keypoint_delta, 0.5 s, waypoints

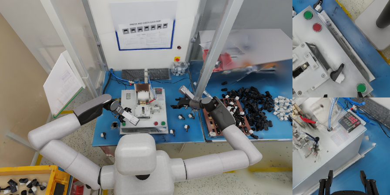R 177 990 620, -65 63 43, 58 4 82, 59. L -155 967 506, 22 95 20, -56 29 -77, 67. Camera 1158, -2 83 56, 100 3 0

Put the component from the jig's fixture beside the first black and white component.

R500500500503500504497500496 L519499462579487511450486549
